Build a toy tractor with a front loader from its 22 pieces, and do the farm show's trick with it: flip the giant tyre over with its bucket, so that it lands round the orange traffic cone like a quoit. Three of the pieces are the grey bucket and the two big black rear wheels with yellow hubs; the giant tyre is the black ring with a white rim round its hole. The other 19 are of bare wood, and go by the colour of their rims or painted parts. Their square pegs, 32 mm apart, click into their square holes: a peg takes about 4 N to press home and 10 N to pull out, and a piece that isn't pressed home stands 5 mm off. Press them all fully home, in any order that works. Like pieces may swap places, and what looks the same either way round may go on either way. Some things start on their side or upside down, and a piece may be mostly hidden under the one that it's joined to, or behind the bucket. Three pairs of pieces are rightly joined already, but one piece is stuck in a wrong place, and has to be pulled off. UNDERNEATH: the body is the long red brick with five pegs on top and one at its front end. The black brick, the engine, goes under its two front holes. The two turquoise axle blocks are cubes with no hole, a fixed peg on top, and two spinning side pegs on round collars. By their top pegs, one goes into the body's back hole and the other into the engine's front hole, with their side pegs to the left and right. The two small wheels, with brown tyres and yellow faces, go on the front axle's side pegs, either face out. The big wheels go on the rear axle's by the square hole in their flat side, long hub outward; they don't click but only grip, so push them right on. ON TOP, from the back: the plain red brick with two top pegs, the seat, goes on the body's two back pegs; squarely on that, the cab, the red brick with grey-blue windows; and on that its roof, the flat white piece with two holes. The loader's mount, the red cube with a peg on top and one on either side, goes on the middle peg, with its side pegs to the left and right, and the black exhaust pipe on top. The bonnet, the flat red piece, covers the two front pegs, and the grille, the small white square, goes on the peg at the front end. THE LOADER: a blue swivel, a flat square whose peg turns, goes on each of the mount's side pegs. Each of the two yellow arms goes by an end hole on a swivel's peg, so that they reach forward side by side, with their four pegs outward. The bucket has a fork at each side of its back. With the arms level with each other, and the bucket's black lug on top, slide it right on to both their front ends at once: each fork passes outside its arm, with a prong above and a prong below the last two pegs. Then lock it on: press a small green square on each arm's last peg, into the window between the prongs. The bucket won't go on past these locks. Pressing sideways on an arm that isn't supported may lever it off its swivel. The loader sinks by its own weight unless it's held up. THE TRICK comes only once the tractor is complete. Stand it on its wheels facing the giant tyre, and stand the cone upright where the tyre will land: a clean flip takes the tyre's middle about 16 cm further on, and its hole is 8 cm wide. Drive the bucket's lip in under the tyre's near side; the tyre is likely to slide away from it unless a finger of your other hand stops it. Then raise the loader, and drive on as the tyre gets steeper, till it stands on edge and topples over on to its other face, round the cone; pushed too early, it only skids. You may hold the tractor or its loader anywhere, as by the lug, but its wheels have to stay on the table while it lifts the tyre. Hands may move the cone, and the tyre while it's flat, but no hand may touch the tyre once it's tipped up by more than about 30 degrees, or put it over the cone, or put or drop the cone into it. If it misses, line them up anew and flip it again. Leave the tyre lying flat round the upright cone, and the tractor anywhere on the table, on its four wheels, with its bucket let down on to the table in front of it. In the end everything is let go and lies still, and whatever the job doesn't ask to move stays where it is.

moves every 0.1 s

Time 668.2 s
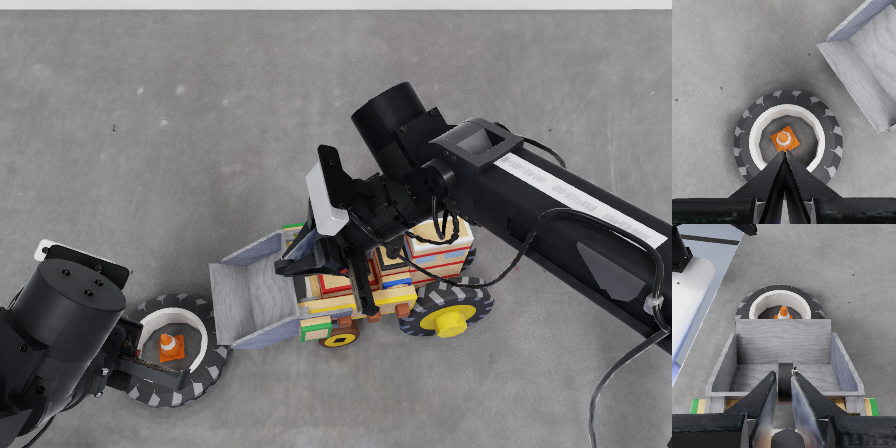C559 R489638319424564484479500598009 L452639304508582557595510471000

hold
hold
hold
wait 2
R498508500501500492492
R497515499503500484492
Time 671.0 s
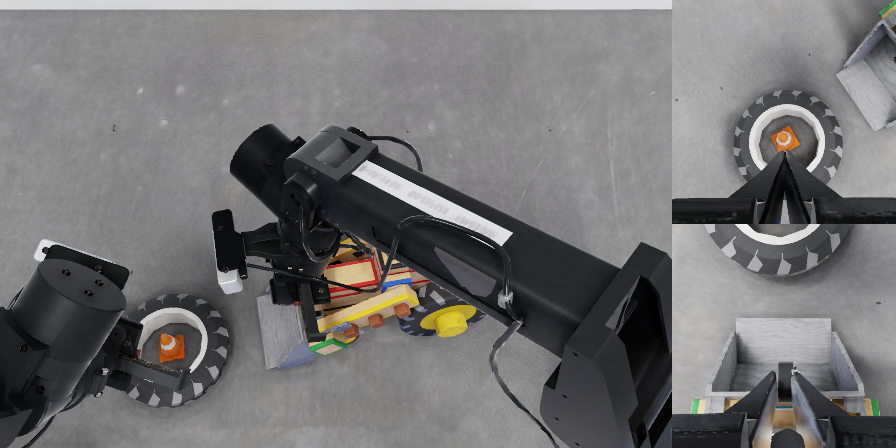C559 R488657319476597495480500598009 L452639304508582557595510471000

hold
hold
R501501500500500499521
R501501500500500499521
R500500499499500500515
hold
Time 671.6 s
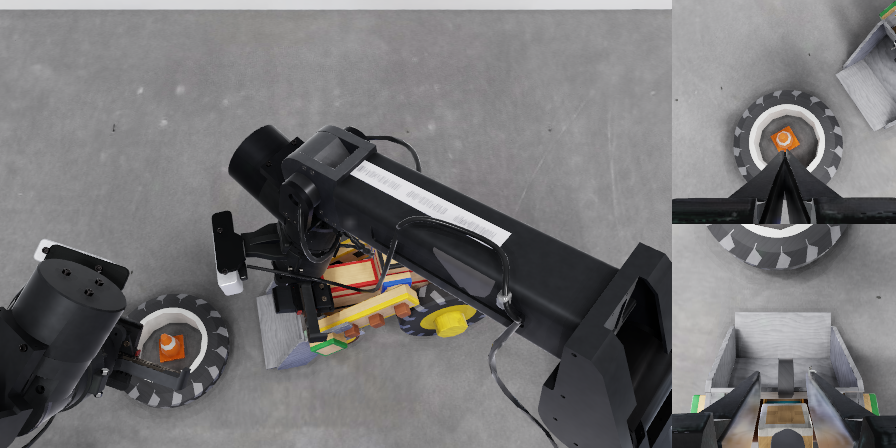C559 R489657319479598496480500598028 L452639304508582557595510471000

hold
hold
hold
hold
hold
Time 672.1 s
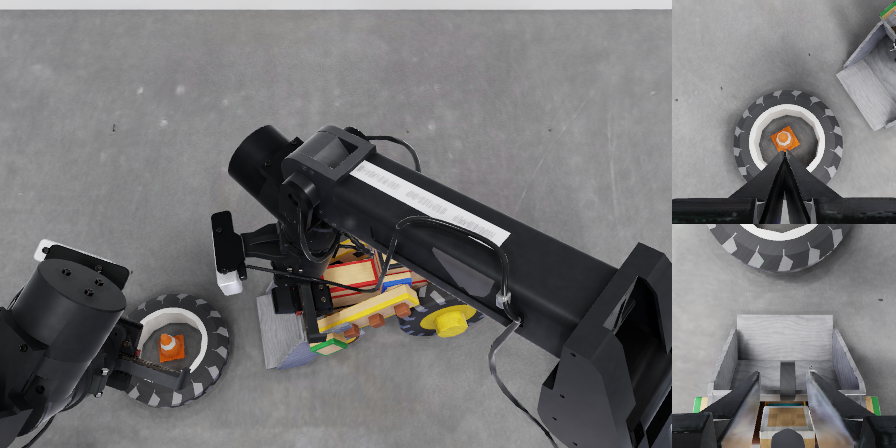C559 R489657318478597495480500598028 L452639304508582557595510471000

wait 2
R501494501
R503488501
R505479501
R508473501
R508462500
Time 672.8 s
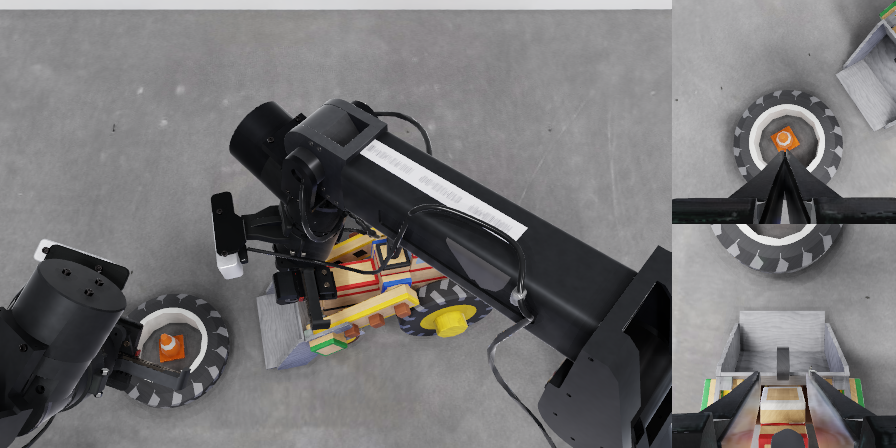C559 R490648320477597495480500598028 L452639304508582557595510471000

R508455498
R506472497
R505494496
R503503498
hold
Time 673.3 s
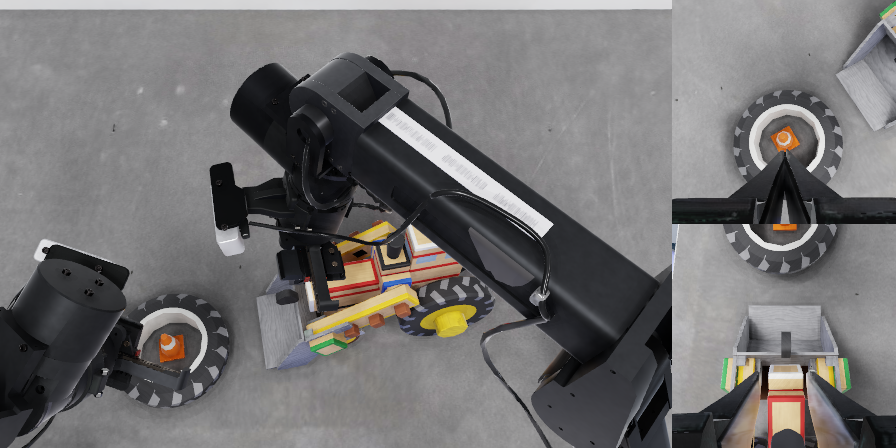C559 R491639319478597495480501598028 L452639304508582557595510471000

hold
hold
L500500501500500500540
L500500500500500500540
L500500500500500500532
L500500500500500500513
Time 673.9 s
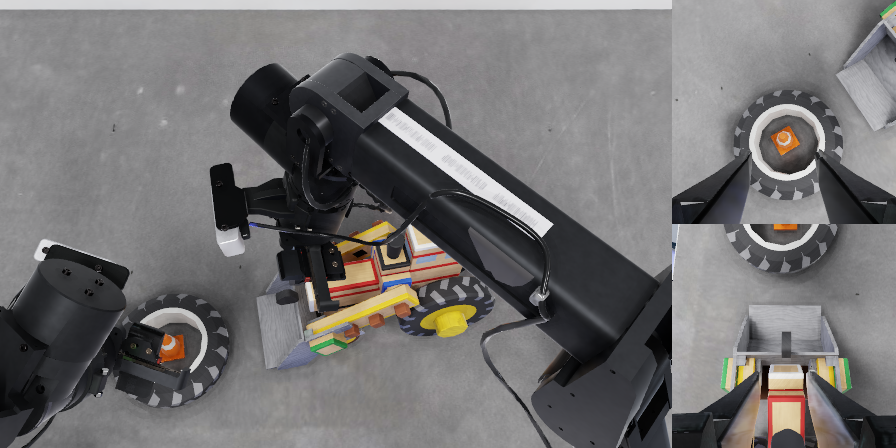C559 R491639319478597495480501598028 L452639304508582557595511471041

hold
hold
hold
hold
hold
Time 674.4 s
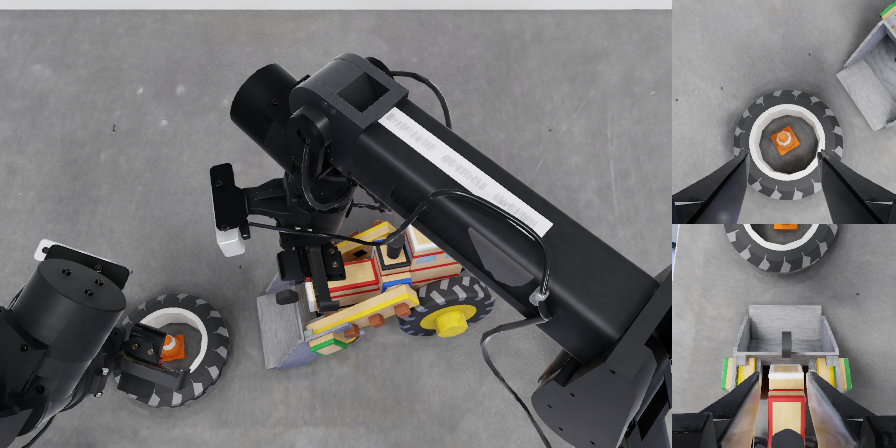C559 R491639319478597495480501598028 L452639304508582557595511471043

hold
hold
hold
hold
hold
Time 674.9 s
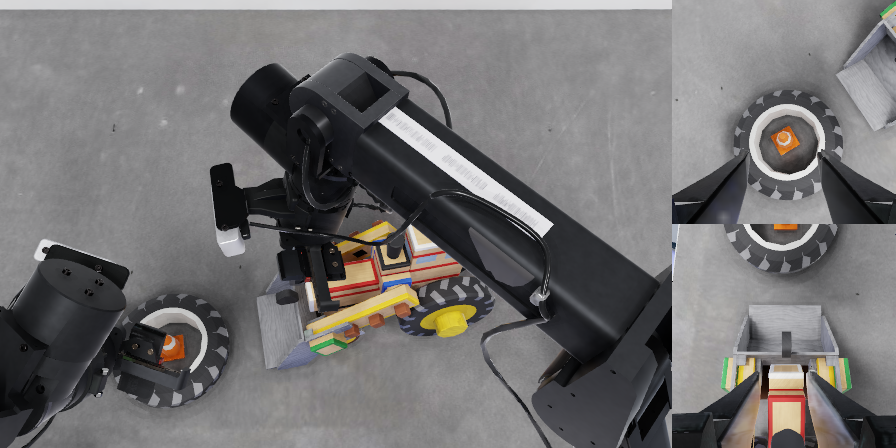C559 R491639319478597495480501598028 L452639304508582557595511471043

hold
hold
hold
hold
hold
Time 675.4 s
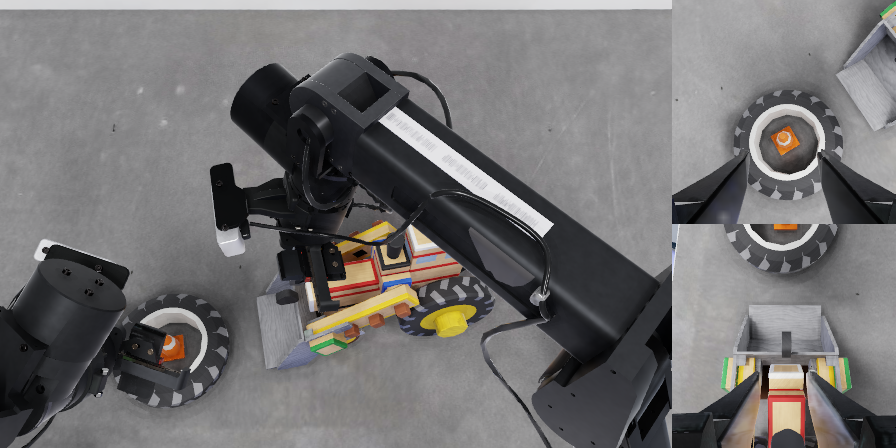C559 R491639319478597495480501598028 L452639304508582557595511471043

done
